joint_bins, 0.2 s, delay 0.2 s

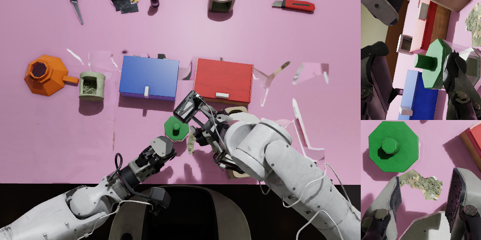R joints -65 -57 47 -118 -54 1 71, 366 -43 129, 36 45 -82, 78 -62 0, 45. L joints 77 -46 -21 -96 133 33 4, 298 33 98, 61 -79 -5, -31 -18 -93, 47. Camera 229 3 925, 17 0 -98, 2 -100 0

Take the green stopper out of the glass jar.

131 110 115 136 112 141 131 95 134 136 124 121 111 128 127 113
